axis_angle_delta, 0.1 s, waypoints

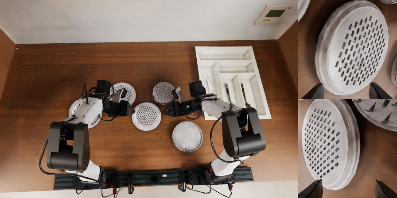R 301 -73 51, 1 75 -66, 27 -64 -72, 47. L 298 111 72, 2 -65 -76, -8 -76 65, 41. Camera 35 45 931, 36 -3 -93, -3 -100 2

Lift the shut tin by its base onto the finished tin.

right position: 0.1 2.2 -1.6; rotation: -0.14 0.66 -0.74 3.7; gripper: 4.6
left position: -0.4 -0.2 -3.0; rotation: -0.75 -0.56 -0.36 9.7; gripper: 4.2
